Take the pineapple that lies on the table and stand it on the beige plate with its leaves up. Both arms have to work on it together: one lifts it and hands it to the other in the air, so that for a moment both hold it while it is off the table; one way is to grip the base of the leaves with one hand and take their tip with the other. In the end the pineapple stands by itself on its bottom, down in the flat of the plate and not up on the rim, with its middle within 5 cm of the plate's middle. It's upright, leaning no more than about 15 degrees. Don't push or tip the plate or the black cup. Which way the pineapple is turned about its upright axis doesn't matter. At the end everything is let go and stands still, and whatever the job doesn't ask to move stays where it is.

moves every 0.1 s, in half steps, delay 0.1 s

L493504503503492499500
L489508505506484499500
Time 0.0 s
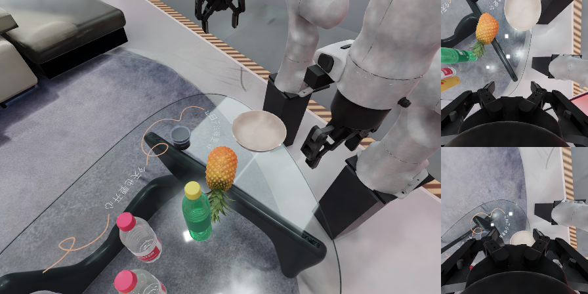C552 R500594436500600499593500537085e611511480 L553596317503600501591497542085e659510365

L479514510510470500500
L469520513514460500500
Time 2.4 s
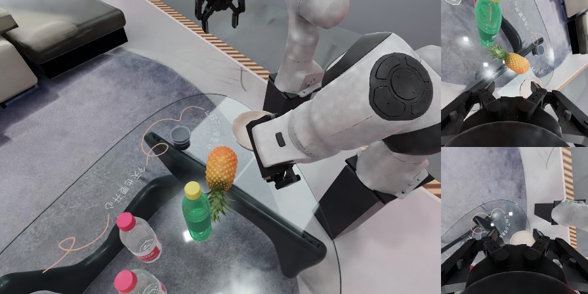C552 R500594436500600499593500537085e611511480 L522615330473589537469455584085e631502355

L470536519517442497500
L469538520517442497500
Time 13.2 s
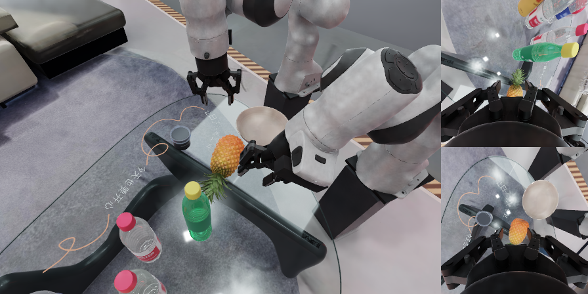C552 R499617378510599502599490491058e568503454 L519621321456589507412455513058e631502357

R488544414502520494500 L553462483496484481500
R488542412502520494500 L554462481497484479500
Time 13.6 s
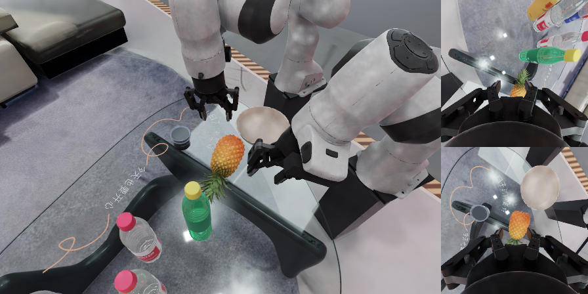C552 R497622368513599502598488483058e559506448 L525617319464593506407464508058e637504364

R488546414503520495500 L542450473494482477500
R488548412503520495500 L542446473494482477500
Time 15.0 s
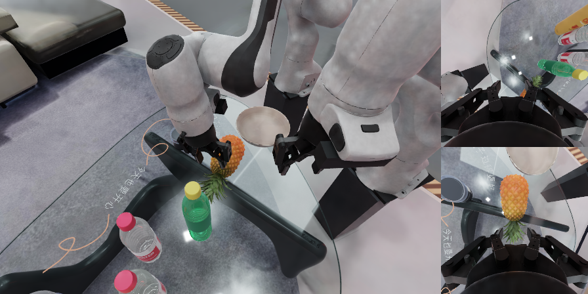C552 R494637342520598501591482463058e538520432 L539601313494600505401494491058e639506375

R497510483 L518478484492490490500
R497506486 L520478482492490490500
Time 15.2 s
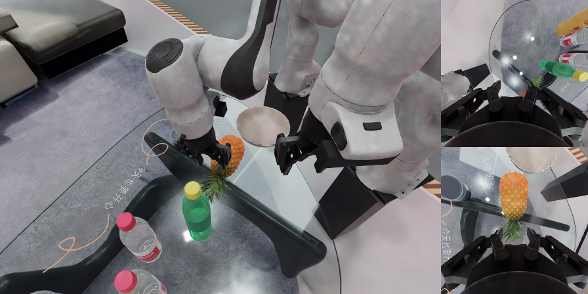C552 R494638341520598501591482463058e538521431 L539600313495600505401496490058e638506376

R498504489 L520478482492492490500
R500504490 L514482483491494492500
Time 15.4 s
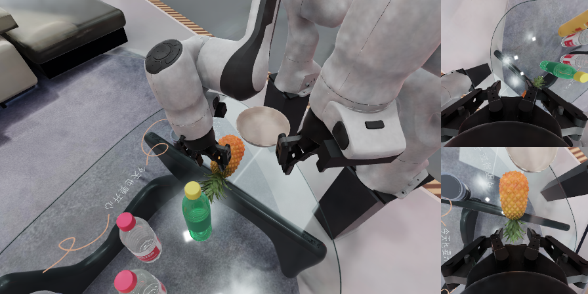C552 R494638341520598500591482463058e537521431 L540599312497600505401498489058e638506376

R500504490 L510486485492494494500
R501504491 L509490487492494494500
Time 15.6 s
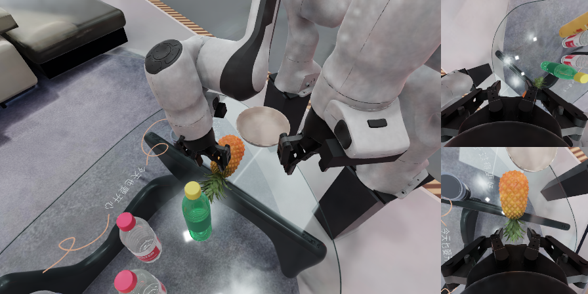C552 R494638341520598500591482462058e537521431 L540598312498600505401499488058e638506376

R501504496 L509492487492494494500
L509492487492494494500
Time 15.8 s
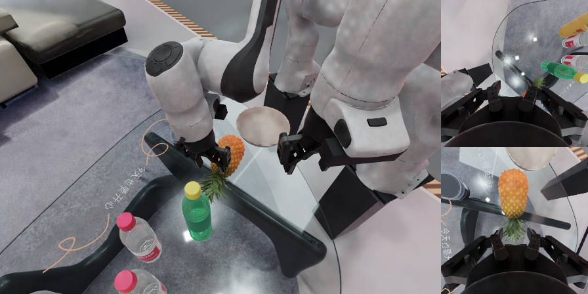C552 R494639340519598501590482461058e537522430 L541598312499600504401499488058e638507376

L508492488494496498500
R499498504 L506494492
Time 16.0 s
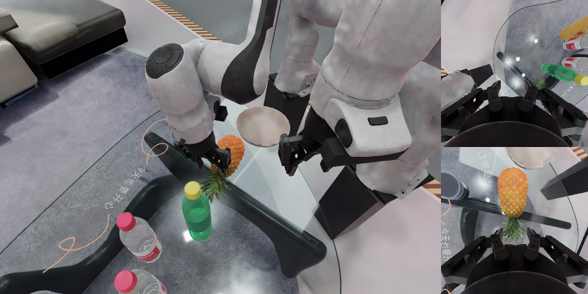C552 R494639340519598501590482461058e537522430 L541598311500600503401500487058e637507376

R501496503 L505496496
R502496501 L503498499
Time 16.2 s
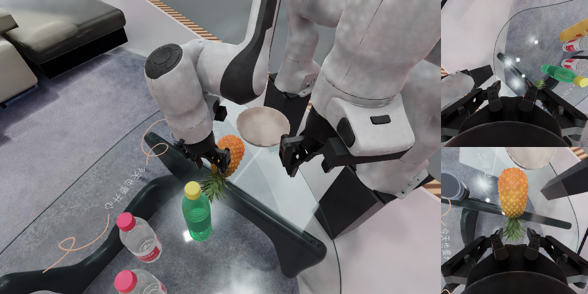C552 R494639340520598501590482461058e537522430 L541597310500600502401500486058e637507377

hold
hold
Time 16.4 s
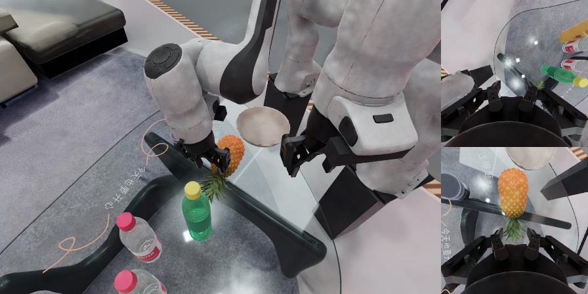C552 R494639340520598501590482461058e537522430 L541597310500600501401500486058e638507377

hold
L502504501
L502504501
L502504501
L502504501
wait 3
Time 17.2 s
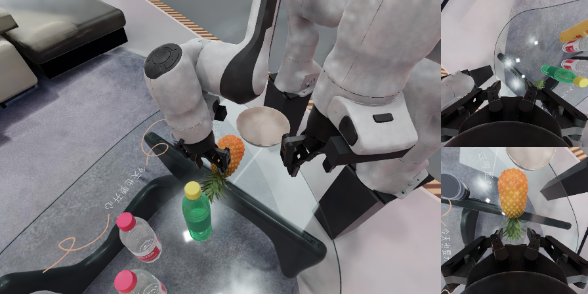C552 R494639340520598501590482461058e537522430 L542597310500600501401500486058e638507377

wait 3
R499518502
R497534501
R502560501502498501500
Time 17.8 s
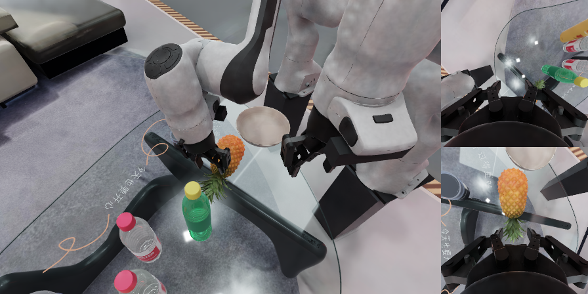C552 R494639340520598502590482461058e537522430 L542597310500600501401501486058e638507377

R504578501
R505578496
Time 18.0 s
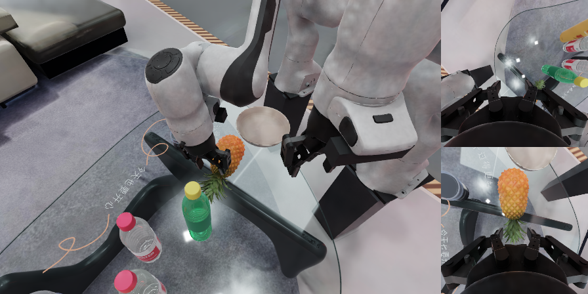C552 R494642340520598503591482461058e536523429 L542597310500600501401501486058e638507377

R503574495
R502564494
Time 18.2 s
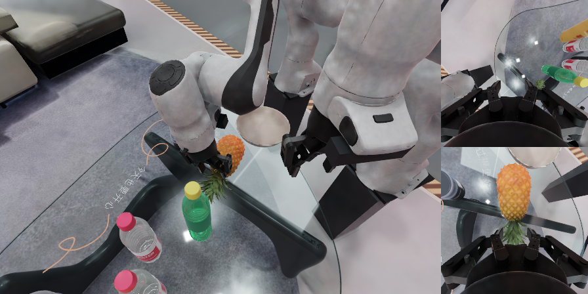C552 R495647341521598504591482462058e534525427 L542597310500600501401500486058e638507377

R501552496
R498544496
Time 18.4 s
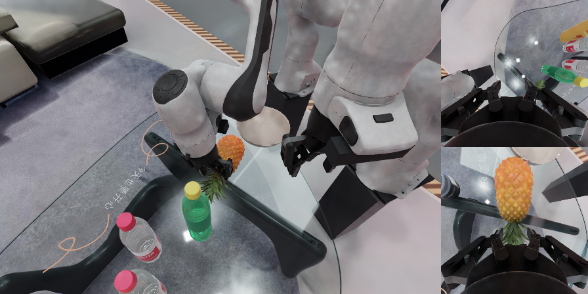C552 R496651340521598504591482462058e533527426 L542597310500600501401500486058e638507377

R498538496
R497534498
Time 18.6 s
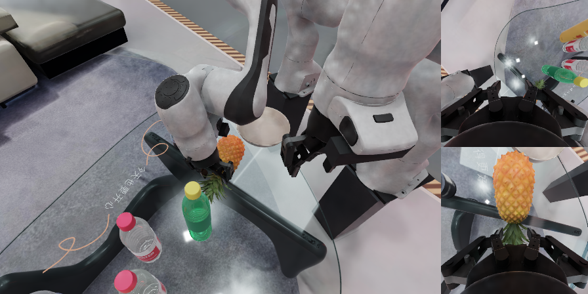C552 R497654340521598504591482462058e533528426 L542597310500600501401500486058e638507377

R497532498
R497530498
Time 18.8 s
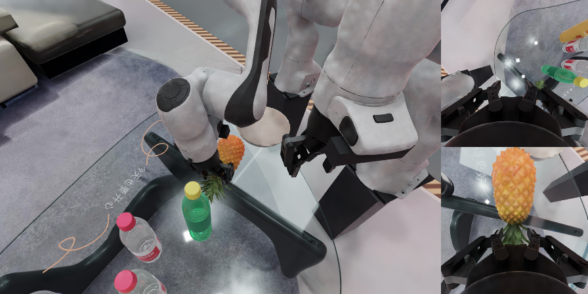C552 R497655340521598504591482462058e532529425 L542597310500600501401500486058e638507377

R497528498
R497526498
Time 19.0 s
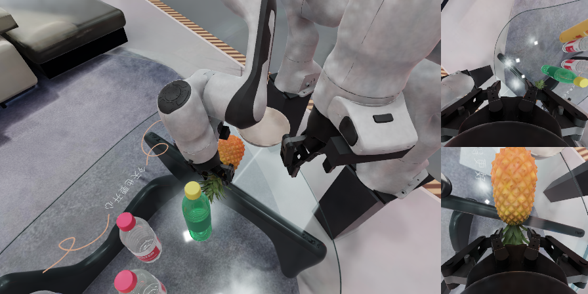C552 R497656340521598504591482462058e532529425 L542597310500600501401500486058e638507377

R497524498
R495520497
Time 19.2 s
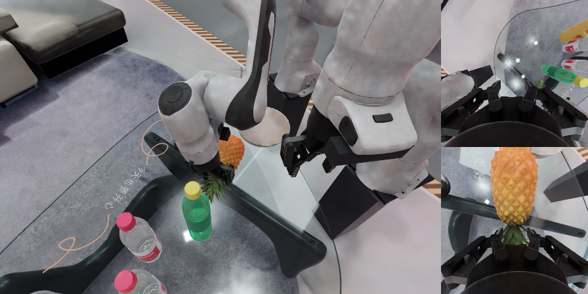C552 R497657340521598504591482462058e532529424 L542597310500600501401500486058e638507377

R495518497
R494516498498504503460
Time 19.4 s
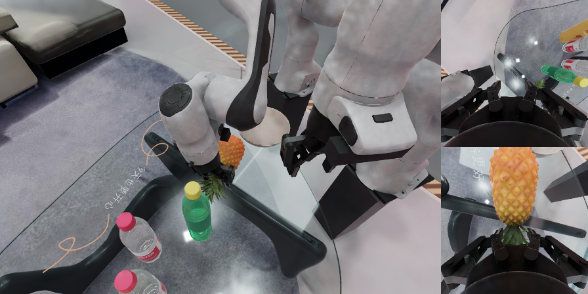C552 R497658340521598504591482462058e532530424 L542597310500600501401500486058e638507377

R494514498498504503460
R494514498498504503460
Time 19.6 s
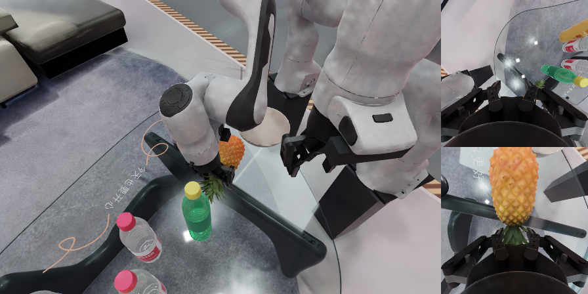C552 R497658340521598504591482462051e532530424 L542597310500600501401500486058e638507377

R494512498498502503460
R495512497498502503462
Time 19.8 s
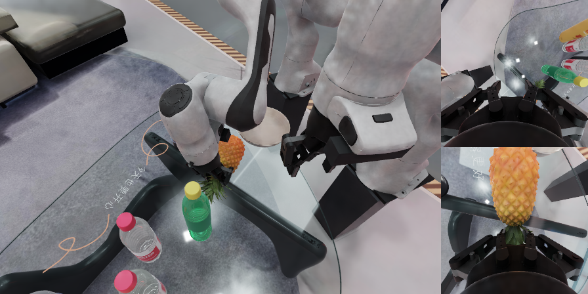C552 R497658340521598504591482462033e532530424 L542597310500600501401500486058e638507377

R498508499499502502472
R498506499499500502478
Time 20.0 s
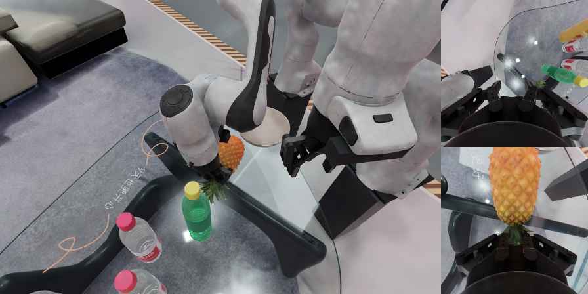C552 R497659340520598503590483461022e532530424 L542597310500600501401500486058e638507377

R500504500497500501478
R500504500498500499478
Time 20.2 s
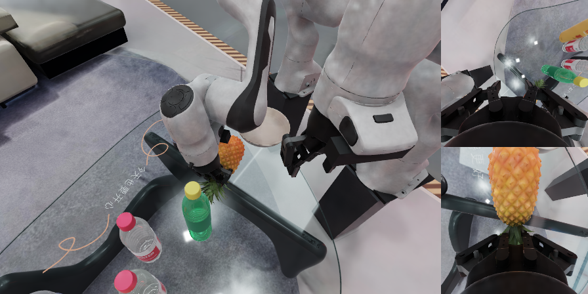C552 R497659340520598503590483461022e532530424 L542597310500600501401500486058e638507377

hold
hold
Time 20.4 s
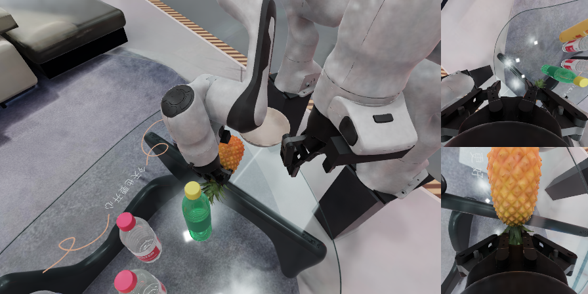C552 R497659340520598502590483461022e532530424 L542597310500600501401500486058e638507377

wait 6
R500470500494498501490 L496498509
R500440500489498502490 L491496520
R500438500489498502490 L491496520
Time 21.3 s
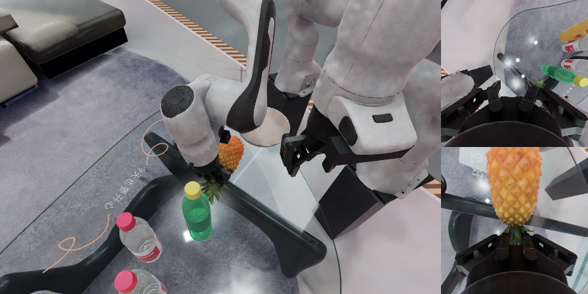C552 R496660340520598502590483461021e532530424 L541597311500600501401500486058e638507377

R503412502479496505490 L485494529
R508394506471492507490 L484494535
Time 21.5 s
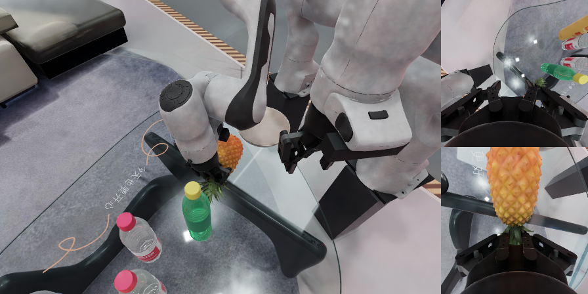C552 R495657339519598499590482461021e532528425 L541597312499600502401499487058e638507377

R512390508468492507490 L481494538
R516382518463490508490 L476492549498496496500
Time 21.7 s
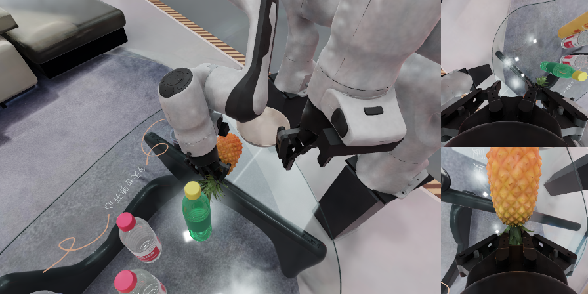C552 R495652338518598492591480464021e534525428 L539597315499600502401499488058e639507377

R519380525459490511490 L473490557498494496500
R519400525466492511490 L476488549498494496500
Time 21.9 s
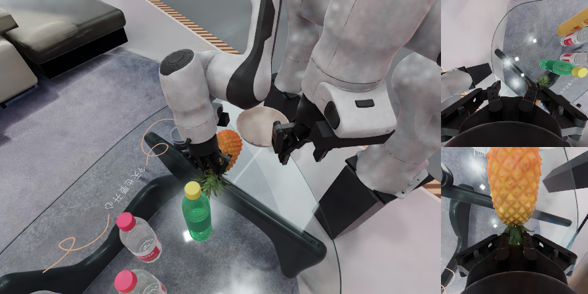C552 R495644337517597482592477467021e537521433 L538597318499600502401499488058e639507378

R522402535465492512490 L472486556498494496500
R527400535461490515490 L468482561498496496500
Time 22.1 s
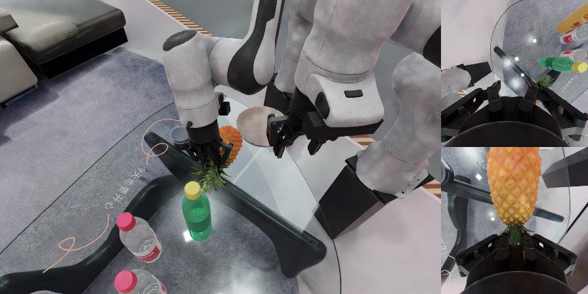C552 R496638338516595473592476471021e541516438 L536597321499600502401499488058e640508378

R532398541454488517490 L463482569498496496500
R534398550453488519490 L461480575498496496500
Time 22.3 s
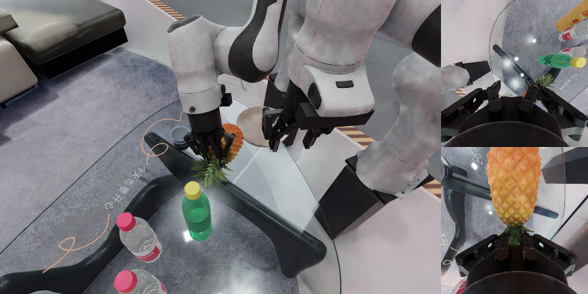C552 R497632339515591462593474475021e545512442 L534596325498600501401498488058e640508379

R534406557452488521490 L461480578499496494500
R535414558454488522490 L463482576501494496500
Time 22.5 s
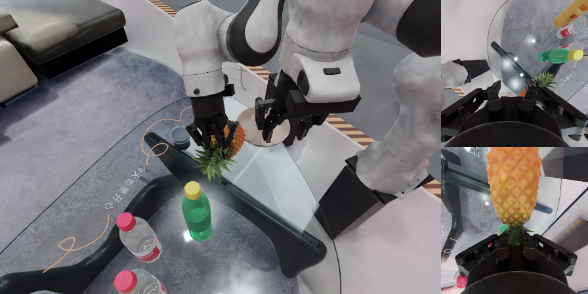C552 R498625341514585450594473480021e551509446 L531595330498600500401498488058e640508379

R535424555453488523490 L463482576502494494500
R541430550452488521490 L463484576502494494500
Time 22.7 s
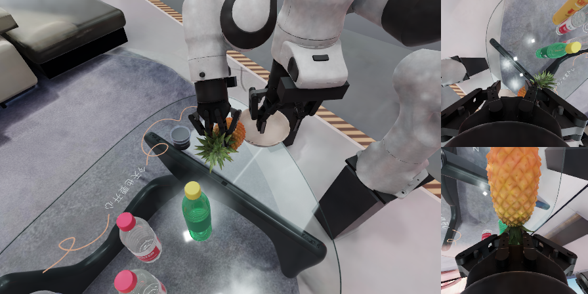C552 R499621344511579439596475484021e559506448 L529594336497600500401497488058e640508380

R542436545449486518490 L462484573502496494500
R541442543447486517490 L460486572502496494500
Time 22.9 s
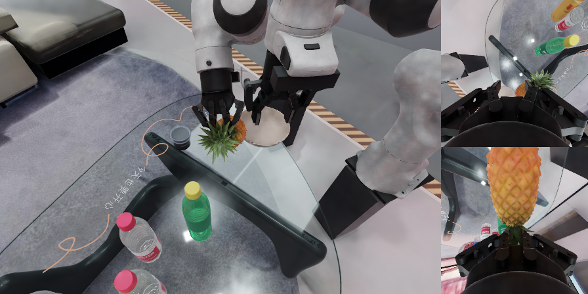C552 R502617348509571430597477489021e566504450 L527593341497600499401497487058e640508380

R538450540444486518490 L463488569502496494500
R536456539444486518490 L464488567503496492500
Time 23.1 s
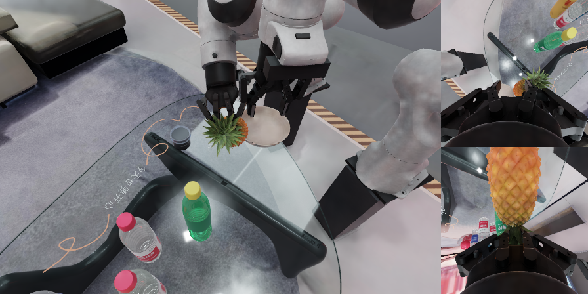C552 R504615351508562422598479494021e571503452 L524593345497600499401497487058e640508380

R536464539444486518490 L466488564503496492500
R536466536443486517490 L465488561503496492500
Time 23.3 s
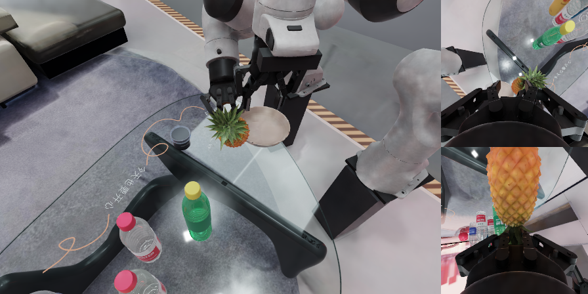C552 R506614354509552415598482499021e573503453 L522592349497600499401497487058e639508380

R534468535443488517490 L468490558505496493500
R531468533443490517490 L470490555505496493500
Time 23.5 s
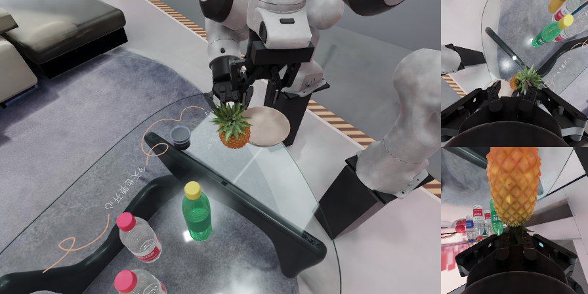C552 R508613357510541409599485504021e573503454 L520592353497600498401497487058e638508380

R527472528447490514490 L472492551505496493500
R523474523449492514490 L473492550503496492500
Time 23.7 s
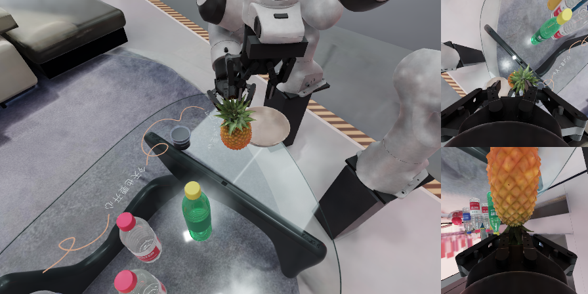C552 R510612360511529405599489508021e571503455 L519591356497600499401497487058e637508379

R519476518455492513490 L476492546503496492500
R515478513459494511490 L478492543503496492500
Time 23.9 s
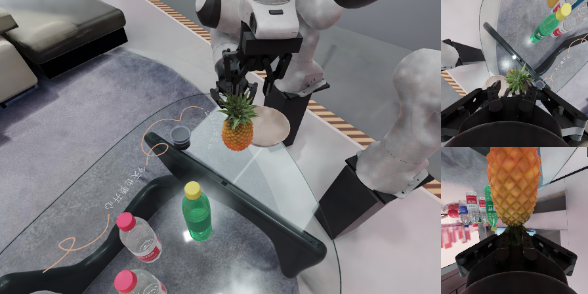C552 R512612362512520403599493511021e568503455 L517591359497600499401497487058e636507379

R513478509464494510490 L481490538503496492500
R513478506468494507490 L483490532502496494500
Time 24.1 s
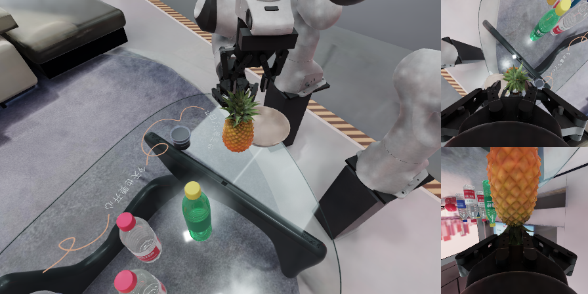C552 R513612364512512401599496512021e563504456 L516591362497600499401497487058e635507378

R511478502477494506490 L486508524502496494500
R509478501483494503490 L490524518502496494500
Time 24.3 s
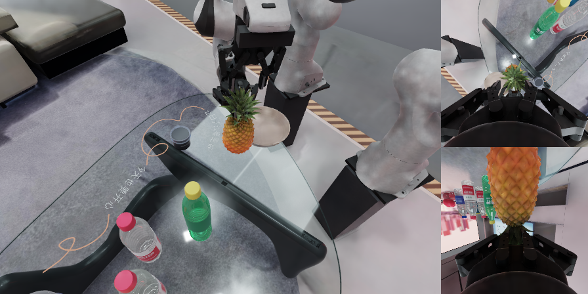C552 R513612364512506401599498512021e560504456 L515591363497600499401497487058e635507378

R508478498488494504490 L491538513502496494500
R508476498491494503490 L492544509501496496500
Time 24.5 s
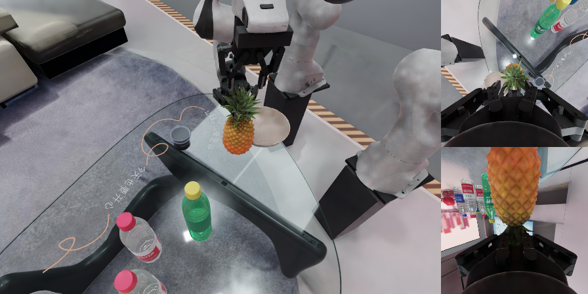C552 R514612365512504401599498512021e558505456 L515592364498600500401498487058e634507378

R507474497491494503490 L492544504
R507474497491494503490 L493540503
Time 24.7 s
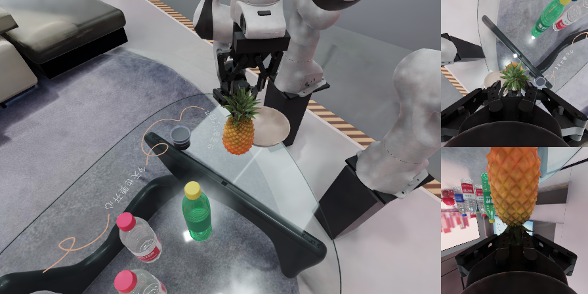C552 R514612365512504401599498512021e557505456 L515595365499600500401499487058e633506377

R506480499493494503490 L492532502
R503486499496496502490 L492526502
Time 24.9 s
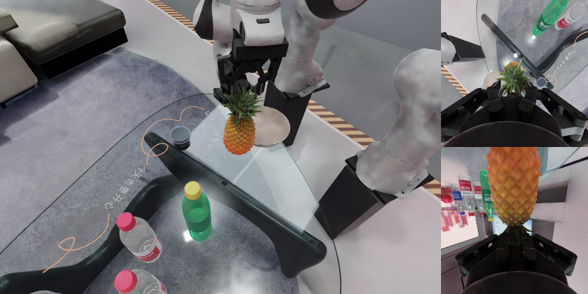C552 R514610364513501401599499513021e557505456 L515597365499600501401499487058e632506376

R500492500 L492524502
R498496499 L492524502
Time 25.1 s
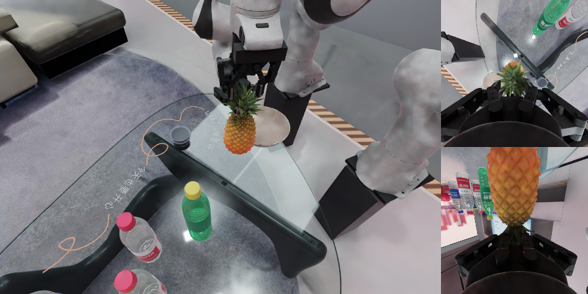C552 R515609364514500401599500514021e557505456 L515599365499600501401499487058e632506376

L492526502
L492520502
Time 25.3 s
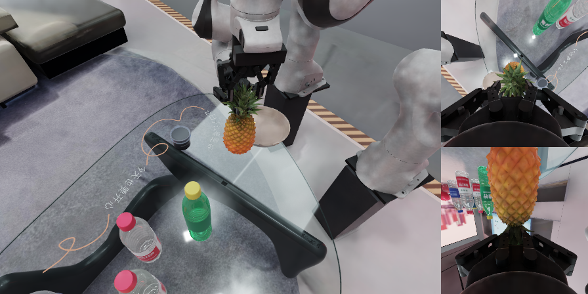C552 R514609364515500401599500515021e557505456 L515600365499600501401499487058e631506376

L492514502
L492508502
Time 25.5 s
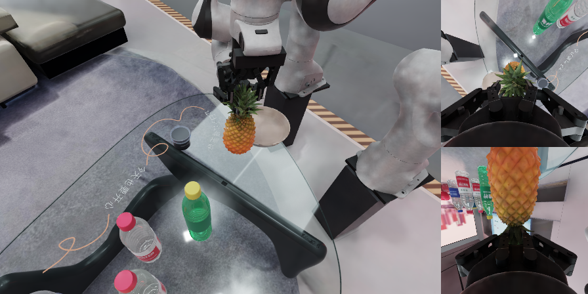C552 R514609364515500401599500515021e557505456 L515601365499600501401499487058e631506376

L493506500
L493504500
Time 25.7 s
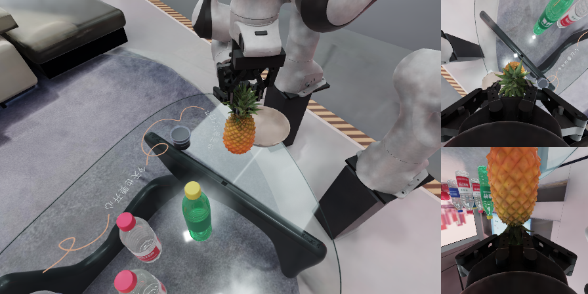C552 R514609364515500401599500515021e557505456 L515602365499600501401499486058e631506376

L493502500
L493498500
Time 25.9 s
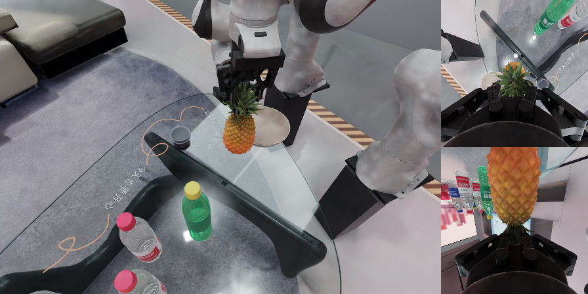C552 R514609364515500401599500515021e557505456 L515603365499600500401499485058e630506376

L496496499
L496494499
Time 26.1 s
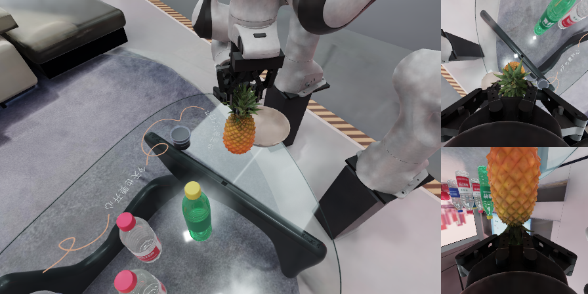C552 R514609364515500401599500515021e557505456 L515603365499600500401499485058e630506376

L498496499
hold
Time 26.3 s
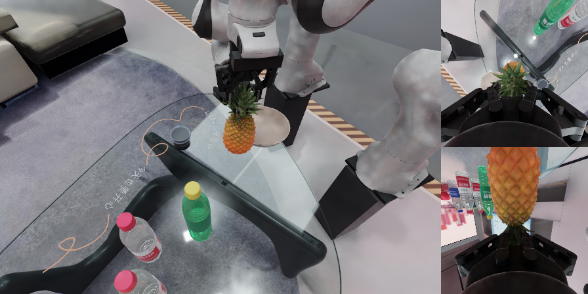C552 R514609364515500401599500515021e557505456 L514603365499600500401499485058e629506376

hold
hold
